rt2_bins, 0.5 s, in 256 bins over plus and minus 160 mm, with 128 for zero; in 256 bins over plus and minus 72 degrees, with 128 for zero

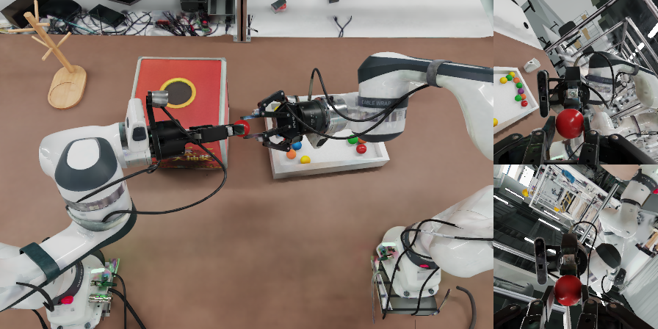R 239 -18 478, -20 96 20, -85 -7 -53, 33. L 234 10 479, 20 -96 -19, -49 -27 83, 35. Camera -73 23 1027, 38 -5 -92, -9 -100 2

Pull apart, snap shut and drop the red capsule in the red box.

0 128 128 128 128 128 128 103 128 128 128 128 128 128 255
